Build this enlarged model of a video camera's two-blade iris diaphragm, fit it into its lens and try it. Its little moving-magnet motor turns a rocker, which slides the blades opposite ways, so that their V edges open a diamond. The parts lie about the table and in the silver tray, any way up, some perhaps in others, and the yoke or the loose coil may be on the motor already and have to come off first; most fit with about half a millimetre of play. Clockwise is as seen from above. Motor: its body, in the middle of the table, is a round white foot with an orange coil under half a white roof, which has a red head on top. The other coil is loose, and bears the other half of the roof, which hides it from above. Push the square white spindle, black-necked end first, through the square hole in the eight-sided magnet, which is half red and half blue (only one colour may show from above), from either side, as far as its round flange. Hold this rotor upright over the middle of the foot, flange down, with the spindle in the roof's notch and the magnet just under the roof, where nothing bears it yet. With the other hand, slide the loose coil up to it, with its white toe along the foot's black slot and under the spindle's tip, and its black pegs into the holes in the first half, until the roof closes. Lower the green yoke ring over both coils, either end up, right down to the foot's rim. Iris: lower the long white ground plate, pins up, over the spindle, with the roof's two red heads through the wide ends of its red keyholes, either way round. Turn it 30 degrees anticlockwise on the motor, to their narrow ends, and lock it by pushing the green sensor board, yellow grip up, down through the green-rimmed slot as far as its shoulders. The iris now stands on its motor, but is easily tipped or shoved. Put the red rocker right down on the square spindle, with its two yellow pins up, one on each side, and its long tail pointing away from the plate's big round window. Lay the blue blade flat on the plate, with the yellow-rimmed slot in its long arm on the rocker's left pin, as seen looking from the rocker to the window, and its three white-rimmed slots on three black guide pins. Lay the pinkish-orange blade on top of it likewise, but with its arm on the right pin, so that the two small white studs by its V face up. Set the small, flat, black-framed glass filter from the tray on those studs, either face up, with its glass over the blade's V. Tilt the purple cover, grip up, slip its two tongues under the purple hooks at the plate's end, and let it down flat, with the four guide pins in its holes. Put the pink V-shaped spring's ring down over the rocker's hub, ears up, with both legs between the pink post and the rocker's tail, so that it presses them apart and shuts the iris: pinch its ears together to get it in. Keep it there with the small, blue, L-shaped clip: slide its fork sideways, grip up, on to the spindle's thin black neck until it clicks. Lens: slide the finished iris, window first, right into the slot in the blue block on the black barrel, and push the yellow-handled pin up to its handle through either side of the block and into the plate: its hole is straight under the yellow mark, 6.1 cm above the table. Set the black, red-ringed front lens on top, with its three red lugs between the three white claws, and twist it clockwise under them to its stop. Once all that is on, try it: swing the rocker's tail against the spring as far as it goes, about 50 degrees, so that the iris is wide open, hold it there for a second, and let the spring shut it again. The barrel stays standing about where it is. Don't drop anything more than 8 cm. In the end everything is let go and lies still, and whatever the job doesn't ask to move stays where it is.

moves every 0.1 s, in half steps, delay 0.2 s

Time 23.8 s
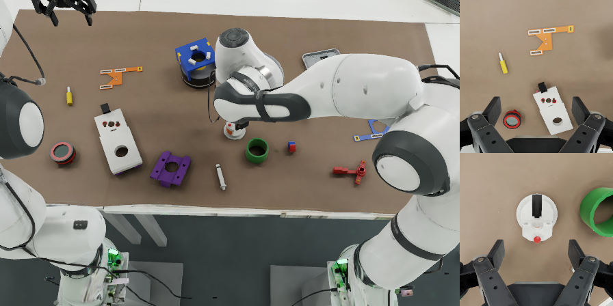C564 R506740393500600500556500417079e584625317 L396686433499600496600501505088e402621316

R501512499501500501487
R501522499501500501487
R501526499501500501488
R499532499
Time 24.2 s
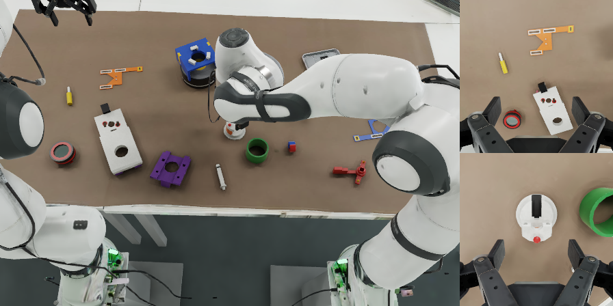C564 R506740393500600500556500417073e584625317 L396686433499600496600501505088e402621316

R497536500
R496536501
R496532501
R496530501
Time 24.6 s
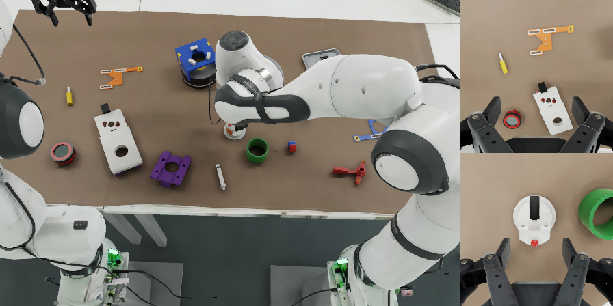C564 R506743393501600499556499417066e583626318 L396686433499600496600501505088e402621316

R496530501
R496532501
R496526501
R496522501
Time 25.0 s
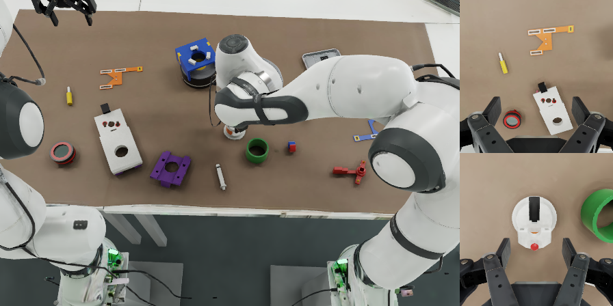C564 R506745393501600499556499417066e583626319 L396686433499600496600501505088e402621316

R497516503
R497514503
R497514503
R497514503
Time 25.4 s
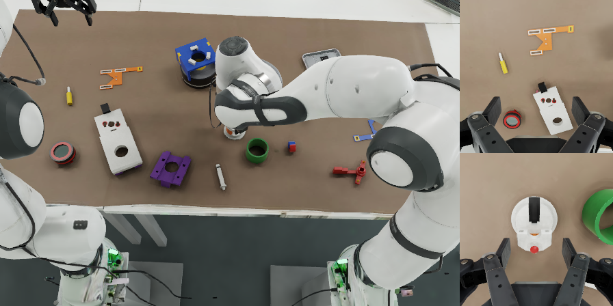C564 R506747393501600499556499417066e582627320 L396686433499600496600501505088e402621316

R499512501
R499510501
R500504500
hold
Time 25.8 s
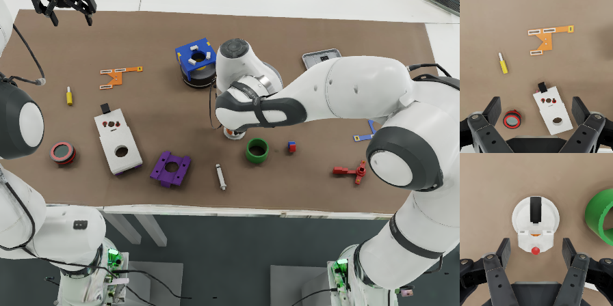C564 R506748393500600500556500417066e582627320 L396686433499600496600501505088e402621316

hold
R501498501500500500460
R501498501500500500460
R501498501500500500460
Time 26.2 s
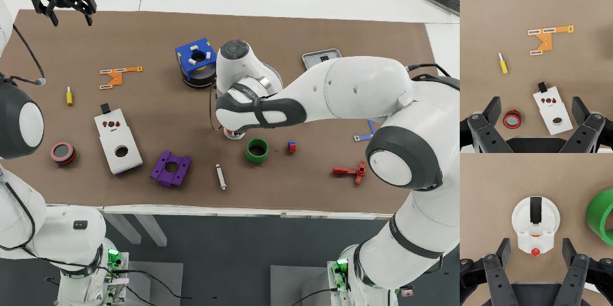C564 R506749393499600500556501417066e582627320 L396686433499600496600501505088e402621316

R501498501500500500460
R501498501500500500460
R501498501500500500460
R501498501500500500460
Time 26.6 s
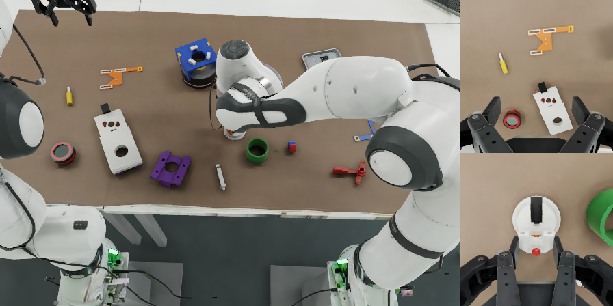C564 R506749393499600500556501417044e582627320 L396686433499600496600501505088e402621316

hold
hold
hold
hold
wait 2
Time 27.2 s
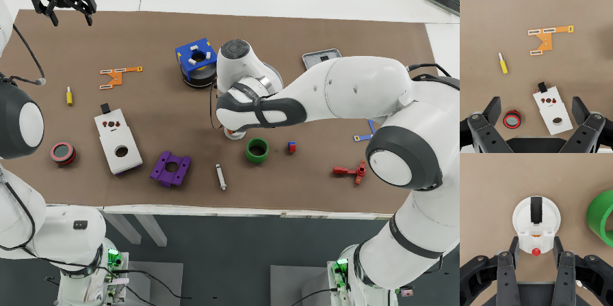C564 R506749393499600500556501417044e582627320 L396686433499600496600501505088e402621316

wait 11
R499482499500498500490
R499464499500494500490
R497456500499478499490
R496450501499464499490
R490454501499452499490
R482462501499448499490
R473472501499446499490
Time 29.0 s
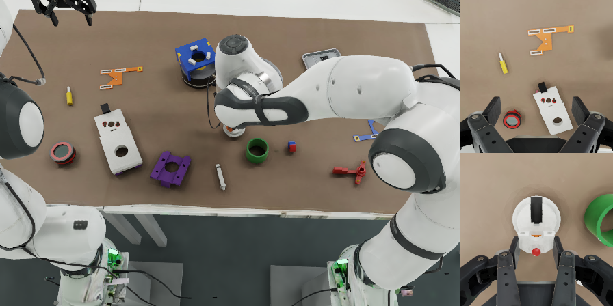C564 R505744394500600501565501424044e583626318 L396686433499600496600501505088e402621316

R469478503499446499490
R467482507499444499490
R466488511499444499490
R462494515499444499490
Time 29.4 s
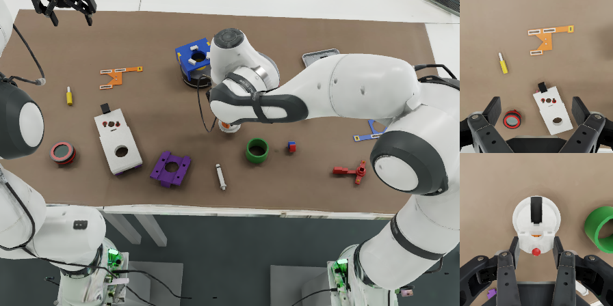C564 R502739393499600501583501444044e583626318 L396686433499600496600501505088e402621316

R460500517497444497490
R458502520497444497490
R458504520497444497490
R456504521499444499490
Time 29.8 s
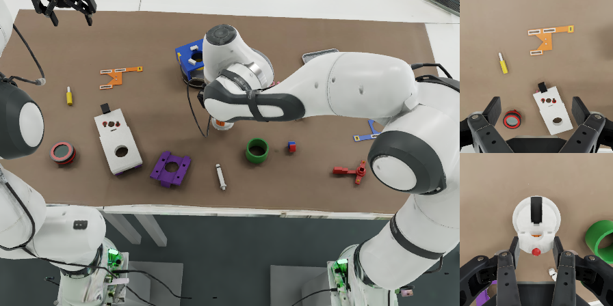C564 R497736393499600502595501470044e582626319 L396686433499600496600501505088e402621316

R456504521497444500490
R458504520496444499490
R459502521496444499490
R458502523497446497490
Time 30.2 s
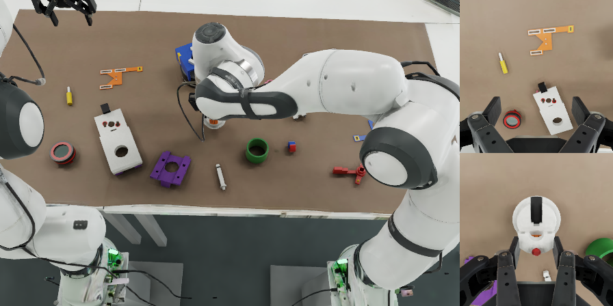C564 R491736394500600502600500498044e579629322 L396686433499600496600501505088e402621316

R458504523497446500490
R458504523497444500490
R458506523497444500490
R460506523496444499490
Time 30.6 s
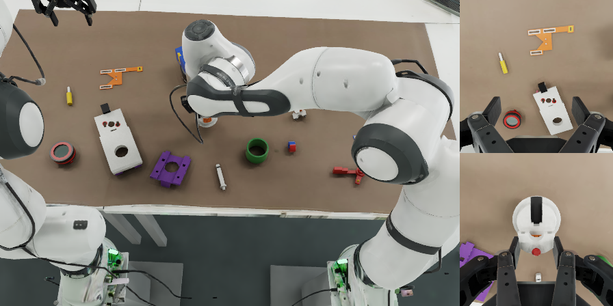C564 R486735395500600502597500526044e576631325 L396686433499600496600501505088e402621316

R458506523496446499490
R458506523496446499490
R456506521497446500490
R456508521496444501490
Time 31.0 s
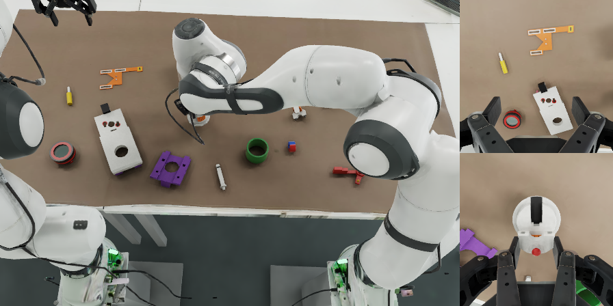C564 R481735396501600502585499552044e574634328 L396686433499600496600501505088e402621316

R456508521496444501490
R458508523494444500490
R459510524494446500490
R458512523494446500490
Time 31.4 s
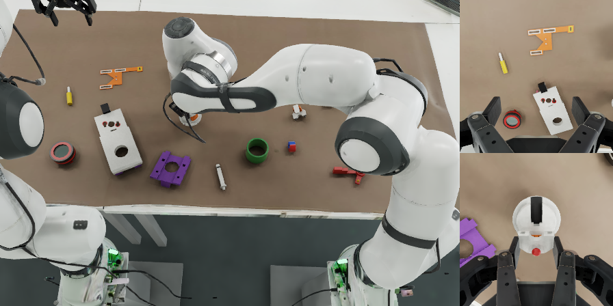C564 R475735397501600502567498575044e571637331 L396686433499600496600501505088e402621316

R458516523496446501490
R459520521496446501490
R462522521496446501490
R467526518496448501490
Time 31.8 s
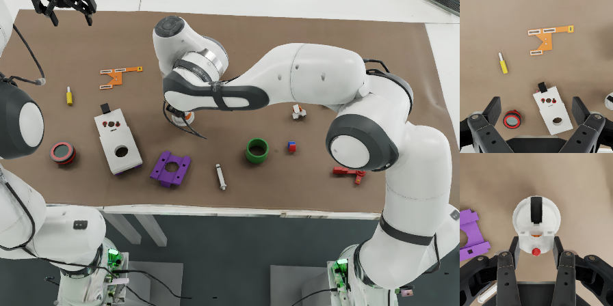C564 R470736399501600502543498590044e568642334 L396686433499600496600501505088e402621316

R473526518496454501490
R479526515496462501490
R484518516496474501490
R489516514496478501490
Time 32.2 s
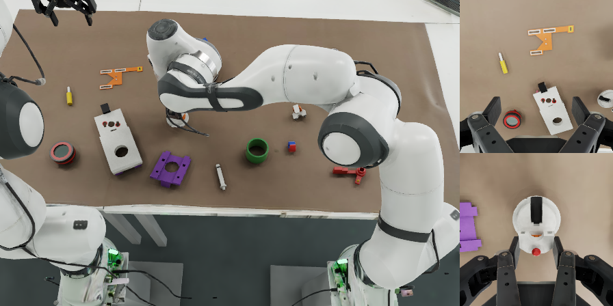C564 R466739400501600502518498598044e566646337 L396686433499600496600501505088e402621316

R491516514496476501490
R493518513496472501490
R494520511496474501490
R494516511496482501490
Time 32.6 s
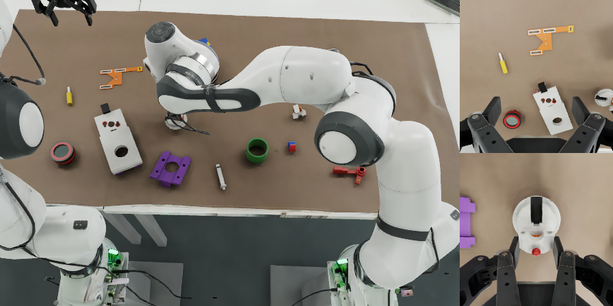C564 R465741400501600502506498600044e565648338 L396686433499600496600501505088e402621316

R494512514494490503490
R494506514494494503490
R494504514496496504490
R496504513
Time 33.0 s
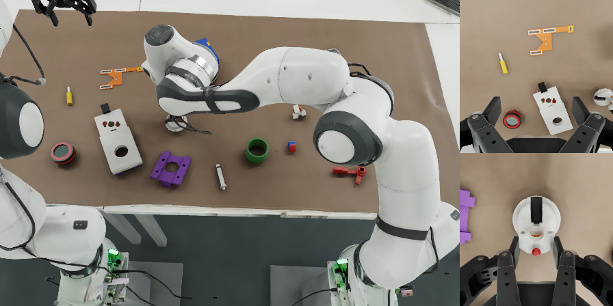C564 R465743400502600502497498600044e564649339 L396686433499600496600501505088e402621316

R497504511
R497504511
R497504508
R497504503
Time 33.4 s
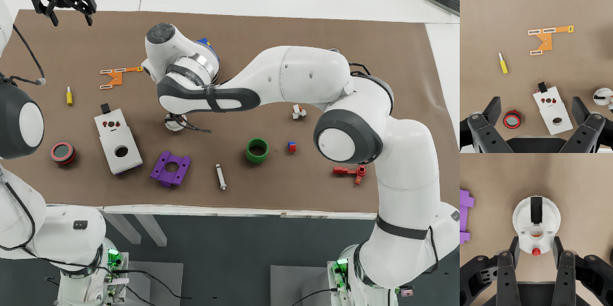C564 R464743401501600501496499600044e565649340 L396686433499600496600501505088e402621316

hold
R499498496
R500496497
R501496499
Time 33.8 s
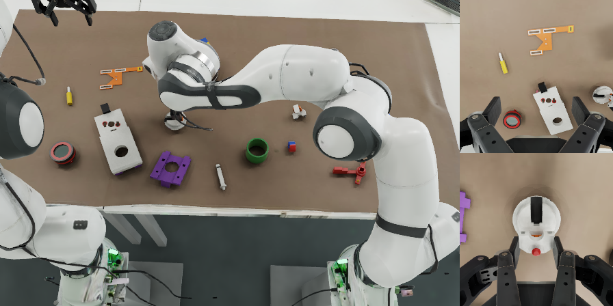C564 R464744402500600500496500600044e565651342 L396686433499600496600501505088e402621316

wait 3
R501506499
R503512497
R503518497499500499490
R503524497
R504528499
R503530500
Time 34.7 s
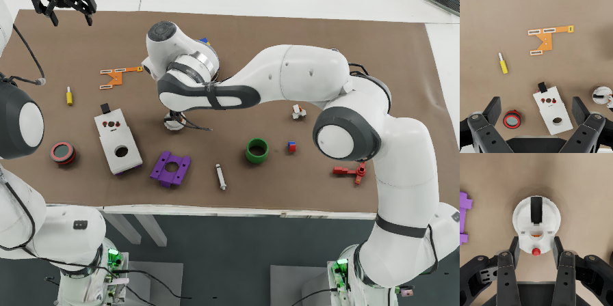C564 R464744401500600500495500600044e565651342 L396686433499600496600501505088e402621316

R501524501
R500518503
R499512504
R499508504
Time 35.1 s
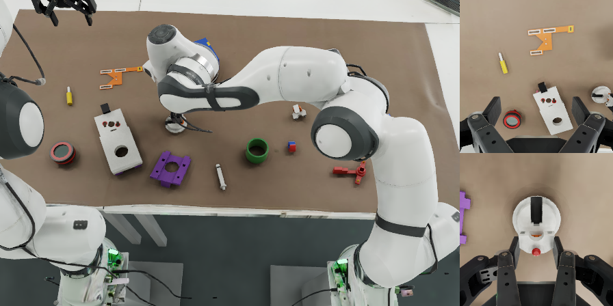C564 R464747401501600498495502600044e564652342 L396686433499600496600501505088e402621316

R497506503
R499506501
R499504499
hold
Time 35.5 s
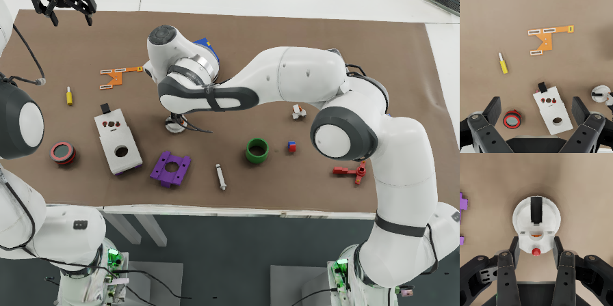C564 R464748401501600499495501600044e564652342 L396686433499600496600501505088e402621316

hold
hold
hold
R501500499500502500514
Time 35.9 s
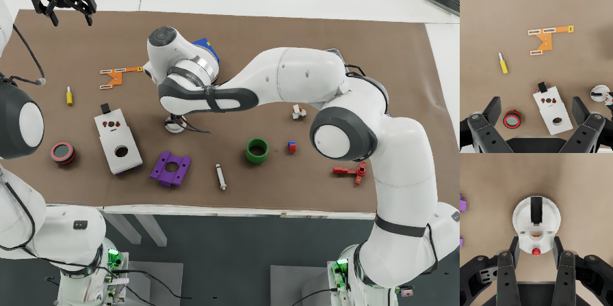C564 R464748401500600499495501600044e564652342 L396686433499600496600501505088e402621316

R501500499500502500510
R501500499500502500510
R503500500500502500505
R504500499
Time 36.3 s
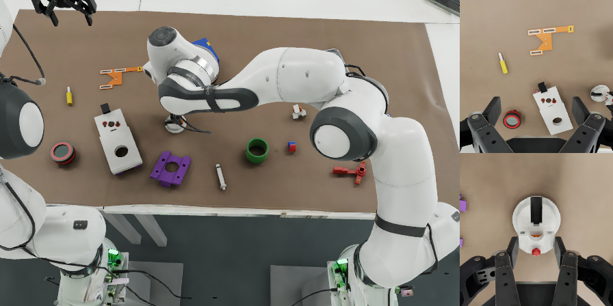C564 R464748401500600499495501600052e564652342 L396686433499600496600501505088e402621316

R504500499
R503498497
R503498497
R501498499
R501496499
R501496499
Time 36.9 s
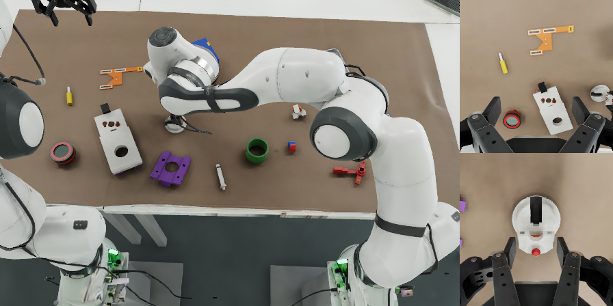C564 R464749402500600499495501600054e564652342 L396686433499600496600501505088e402621316

R501496499
hold
hold
hold
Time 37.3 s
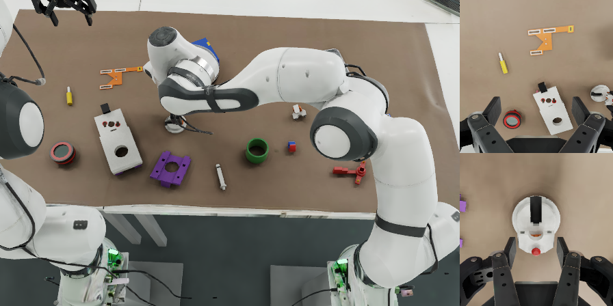C564 R464748402500600500496500600054e564652342 L396686433499600496600501505088e402621316

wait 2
R499494499
R499486499
R499466499
R497448497
R511436497494508497500
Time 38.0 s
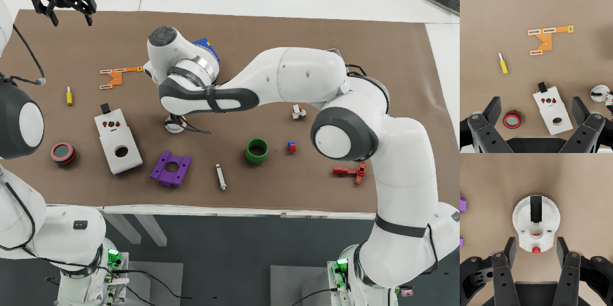C564 R464748402500600500496500600054e564651342 L396686433499600496600501505088e402621316

R521430499492518494500
R547440507487530490500
R568456514486538489500
R558476516487530490500
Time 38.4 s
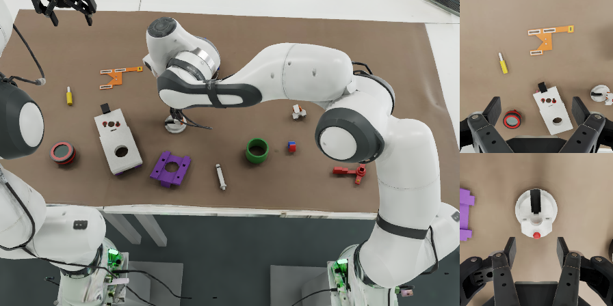C564 R466739401502600499501501600054e566649340 L396686433499600496600501505088e402621316

R565488517487532490500
R571494514487536487500
R558496507489530489500
R565494509490532487500
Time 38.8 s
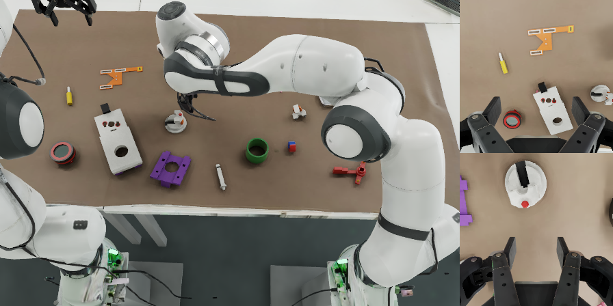C564 R477735405507600494519504598054e568646340 L396686433499600496600501505088e402621316

R572494507489536486500
R559494503492528489500
R568496506490530487500
R576498506490534484500
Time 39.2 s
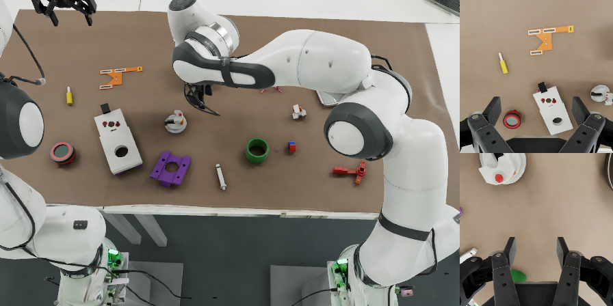C564 R487735408512599489537506593054e571645341 L396686433499600496600501505088e402621316

R564498502490530487500
R568498503492532486500
R574498506493534484500
R559498500493528487500
